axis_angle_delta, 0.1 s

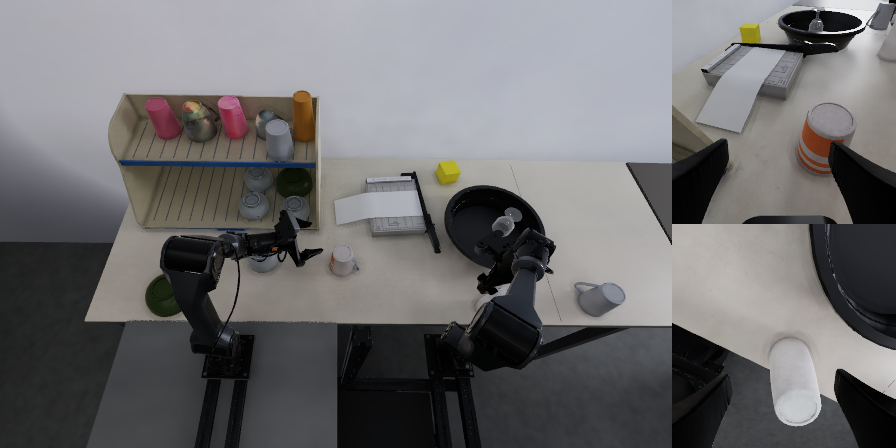R 162 -416 159, 3 1 -100, 50 -86 1, 88. L 310 80 126, 36 -82 -45, -93 -37 -7, 86. Camera -181 33 1017, 52 -2 -86, -1 -100 2

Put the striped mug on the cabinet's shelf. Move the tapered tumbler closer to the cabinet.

right position: -1.4 -1.6 -0.3; rotation: -0.04 1.00 0.06 1.1; gripper: 8.9
left position: -1.4 -1.8 -1.2; rotation: -0.07 0.22 -0.97 6.6; gripper: 8.6
